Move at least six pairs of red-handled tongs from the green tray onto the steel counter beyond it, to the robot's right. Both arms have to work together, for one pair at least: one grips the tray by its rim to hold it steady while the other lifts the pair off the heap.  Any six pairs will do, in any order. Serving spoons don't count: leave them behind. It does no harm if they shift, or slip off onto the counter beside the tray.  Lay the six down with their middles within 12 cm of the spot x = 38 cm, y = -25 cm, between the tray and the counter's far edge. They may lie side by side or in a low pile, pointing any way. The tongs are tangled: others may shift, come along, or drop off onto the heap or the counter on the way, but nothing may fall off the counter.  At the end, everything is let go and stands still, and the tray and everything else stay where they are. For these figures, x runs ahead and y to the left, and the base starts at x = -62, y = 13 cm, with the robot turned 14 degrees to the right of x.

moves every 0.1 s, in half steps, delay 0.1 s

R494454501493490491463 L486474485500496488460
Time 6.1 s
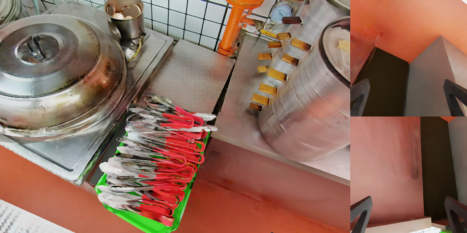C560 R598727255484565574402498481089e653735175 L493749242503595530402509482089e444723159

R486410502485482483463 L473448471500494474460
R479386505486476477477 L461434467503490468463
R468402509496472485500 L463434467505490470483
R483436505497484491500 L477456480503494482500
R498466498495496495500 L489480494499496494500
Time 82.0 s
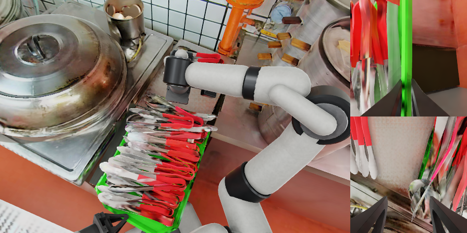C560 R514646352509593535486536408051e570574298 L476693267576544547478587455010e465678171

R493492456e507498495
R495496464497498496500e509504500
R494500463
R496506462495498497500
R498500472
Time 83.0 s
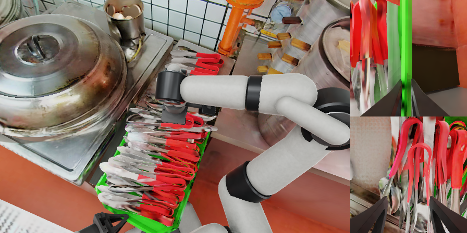C560 R513646338513594531490532406051e570572295 L476693267576544547478587455010e465678171

R495502487
R499500493
hold
hold
hold
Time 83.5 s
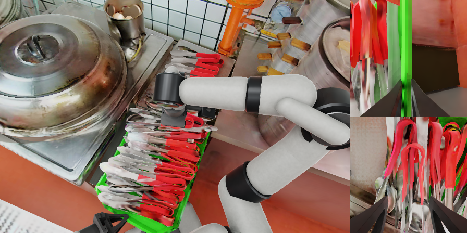C560 R513646337512595530489531406051e571573296 L476693267576544547478587455010e465678171

hold
R505526503500500500500
R513556509500502500500
R513558506
R509552509
R503546513
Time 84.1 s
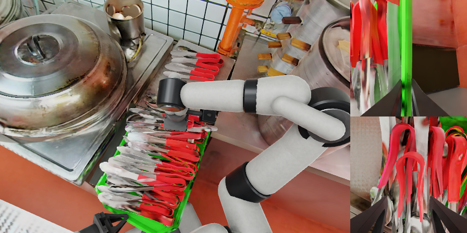C560 R515655338513594531489532406051e571575298 L476693267576544547478587455010e465678171

R503538513
R504530506
R499512506499502502460
R500506504500502500460e503510508
R500504504500500500463e504508506
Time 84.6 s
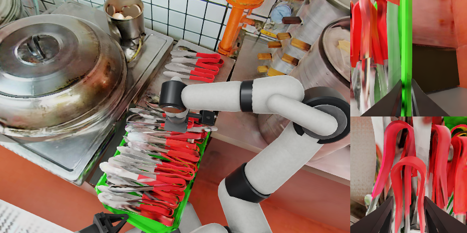C560 R516661339513595530488531406032e571577300 L476693267576544547478587455010e465678171

R499504506500500500468
R498504504499500502468
R499504502499500502468
R497480496
R494458490
R493442488501502503490
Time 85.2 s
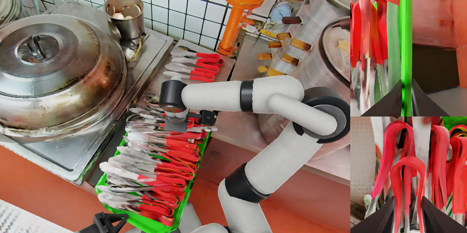C560 R516657338514595529488531406032e572577300 L476693267576544547478587455010e465678171

R489436495503504504490
R496442518500506504490
R500448540
R502470532
R499496506
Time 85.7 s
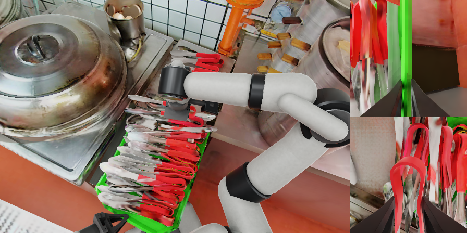C560 R515645343512595530485532406032e573576298 L476693267576544547478587455010e465678171

hold
hold
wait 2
R503498530504500504490
R506496561509500509490
R505496576509502513490
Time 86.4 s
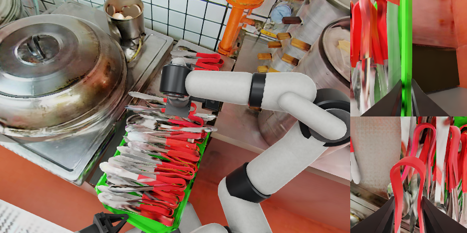C560 R516645348510594533485535407032e574577299 L476693267576544547478587455010e465678171

R504500546505502509490e499492497
R504500546505500507490e496488496
R503490562512498508490
R505488576513500511490
R506498547505502507490
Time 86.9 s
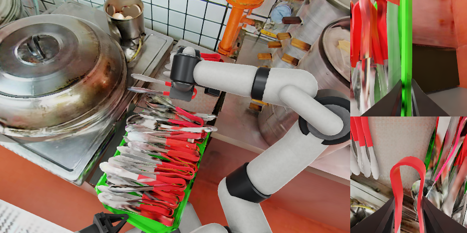C560 R517645365503591541482540410032e574578300 L476693267576544547478587455010e465678171

R508504546505500509490
R508500564508498511490e484478492
R516494577511500510490e475474492
R504482546511498505490
R508486546511498505490
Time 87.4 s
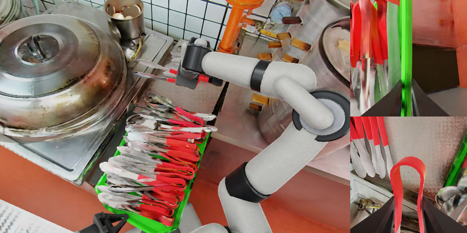C560 R520646378496589546479544413032e572577301 L476693267576544547478587455010e465678171

R518496563512498508490
R531506573511500510490
R522510542505500507490
R523508538505494498490e472482497
R532506554510488494490e442466491
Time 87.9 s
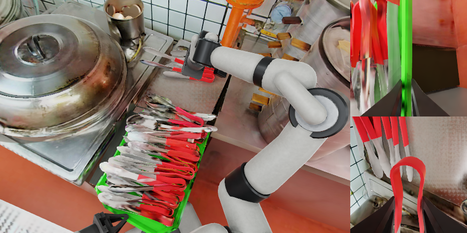C560 R526649391491585552480550416032e569576302 L476693267576544547478587455010e465678171

R543504562511488487490e456476512
R519496538506490492490
R528502534505490494490
R547514541506490492490e497510514
R558520549509488491490e505522521
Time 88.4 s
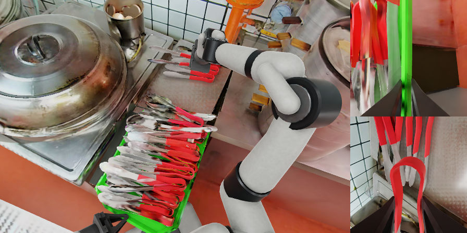C560 R535651403492581558492557419032e562574304 L476693267576544547478587455010e466677171

R537518529503492495490e508518515
R533516528504492496490
R544516537508488493490e535534520
R558520544511488492490e551546523
R541522525504494497490
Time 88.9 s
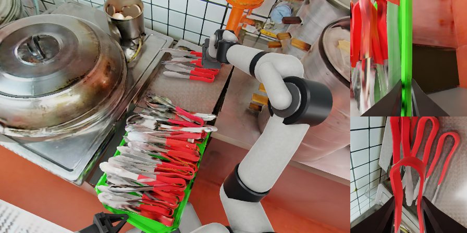C560 R545655411492578562502562422032e565580308 L476693267576544547478587455010e466677171

R527532522502494496490
R530536535507492495490
R532536534507494495490e518546522
R518558522e515552523
R504566520
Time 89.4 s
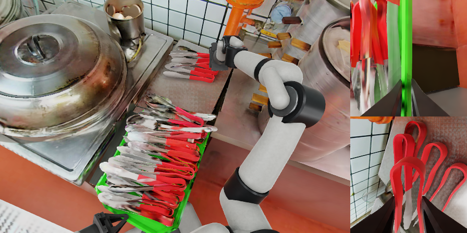C560 R551667417491577563507564424032e569591313 L476693267576544547478587455010e466677171

R502552514
R500534509
R499518511
R494500513504498502520
R495498506502498501520
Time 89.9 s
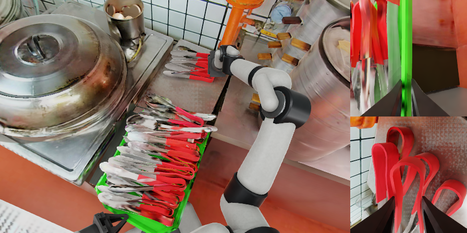C560 R552675419492577563507564423033e569598316 L476693267576544547478587455010e466677171

R496496503502498501518
R496496503
R496496503
R496496503
R496496503
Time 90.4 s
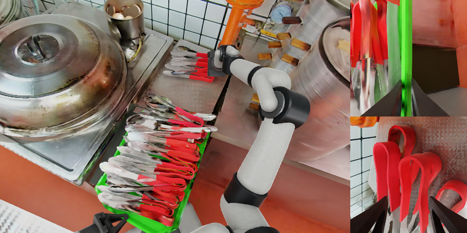C560 R551675418491577563507563423051e570594314 L476693267576544547478587455010e466677171

R499470484
R503444466
R508406470
R512386484
R504428491
R506476496
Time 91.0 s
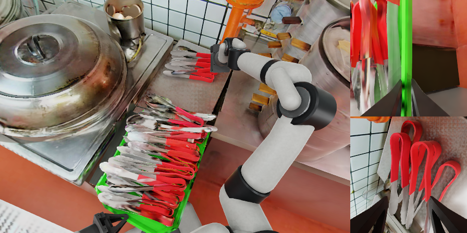C560 R551657413489575565507566425051e572585309 L476693267576544547478587455010e466677171

R509510495
R509510495
R510506498
R510504498
R508504497
R510502498
R510502498
R510504498
R508502497
R508502497
R508502497
R510502498
R510502498
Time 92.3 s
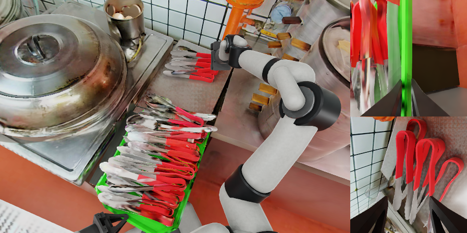C560 R551658413489576564507565424051e573583308 L476693267576544547478587455010e466677171

R505502498
R504502500
R504500500
R483488480495504502506
R463480462491508505506
R448468452492508507500
R460466473
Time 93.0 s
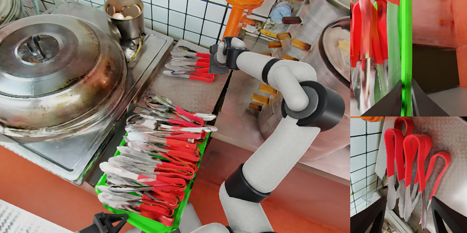C560 R547657406491579560501561420056e572580306 L476693267576544547478587455010e466677171

R464468473498504504500
R459474462493508505500
R443470452492506507500
R462470472e506486487
R471476468496506503500e513488487
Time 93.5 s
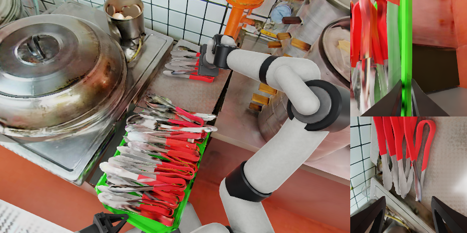C560 R536650397490581558495558418056e571574302 L476693267576544547478587455010e466677171

R466482452492508507500
R455480442491508509500
R469474469497504505500
R477480464497506501500
R478490445492510498500
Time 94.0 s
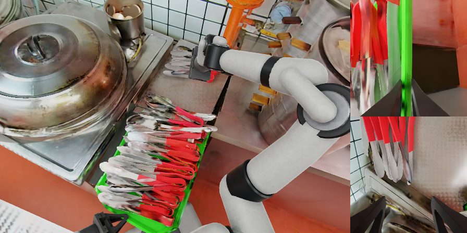C560 R529648386491585552486551415056e572570298 L476693267576544547478587455010e466677171

R468488433490508497500e505488485
R480480463496504498500e512498493
R488490461494506499500
R493500441487510494500
R485502426487508491500
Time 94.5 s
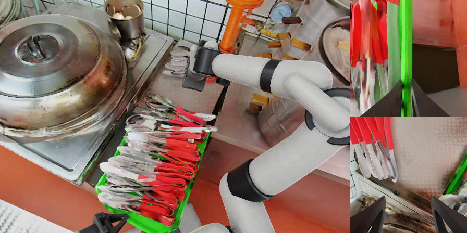C560 R524648369498591542481541411056e573568295 L476693267576544547478587455010e466677171

R489490459495504493500e508500497
R495496460495504493500e519510503
R501508445491508496500
R498512432487508494500
R498500454494506495500
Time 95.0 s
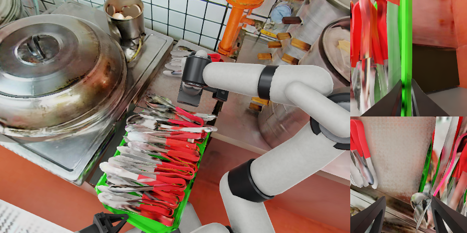C560 R523650355506594534478534409056e573567293 L476693267576544547478587455010e466677171

R497492470498504495500e515510505
R499498466496504496500e521518512
R496506467494504499500
R502508474495504497500
R500502478497502496500e509512509
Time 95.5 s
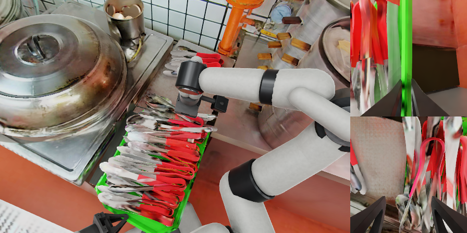C560 R523650347510595529476531408056e575568293 L476693267576544547478587455010e466677171

R499498484499502497500e513516513
R497500487
R500500491498502499500
R499500488496502498500
R500500487e502506505
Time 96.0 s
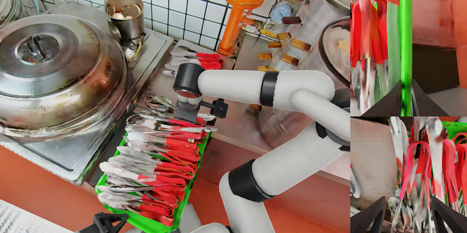C560 R523650343512596527475529408056e576570294 L476693267576544547478587455010e466677171

R498498490e505508507
hold
hold
hold
hold
